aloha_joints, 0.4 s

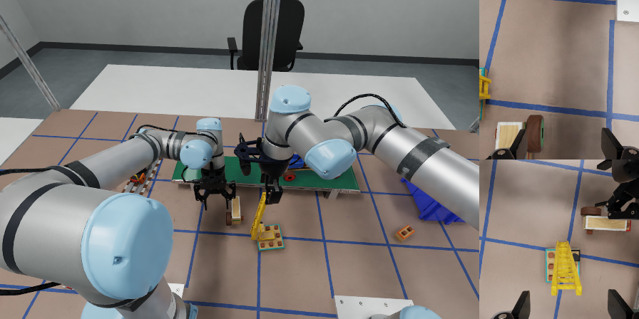R joints 123 -96 100 -95 -87 293, 302 -1 312, -1 6 -100, 99 17 0, 72. L joints -97 -94 -114 -84 83 167, 350 157 131, -38 -7 -92, -11 99 -3, 72. Camera -110 57 897, 67 3 -74, 6 -100 1
[-1.697, -1.634, -1.988, -1.458, 1.442, 2.921, 0.83, 2.149, -1.682, 1.737, -1.650, -1.514, 5.112, 0.83]

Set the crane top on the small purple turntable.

[-1.748, -1.647, -2.008, -1.326, 1.474, 2.867, 0.82, 2.149, -1.682, 1.737, -1.650, -1.514, 5.112, 0.82]
